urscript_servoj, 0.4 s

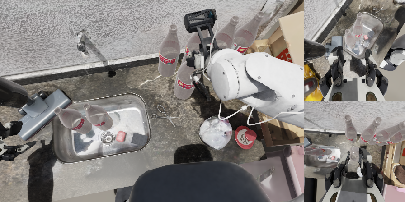R joints 56 -50 -22 -106 33 50 53, 492 -131 507, 66 11 -75, 17 -98 0, 26. L joints 120 -30 -151 -108 -20 -54 -83, 323 417 392, 47 -60 -64, -79 -62 0, 63. Camera 190 30 1053, 30 -3 -95, -10 -99 0
servoj([0.9775, -0.8723, -0.3785, -1.8504, 0.5714, 0.8768, 0.9226]) # right
rq_move(200) # right
servoj([2.0891, -0.5245, -2.6406, -1.8849, -0.3513, -0.9364, -1.4445]) # left
rq_move(122) # left

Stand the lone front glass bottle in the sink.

servoj([0.9858, -0.8677, -0.3774, -1.8488, 0.5705, 0.8724, 0.9106]) # right
rq_move(255) # right
rq_move(119) # left
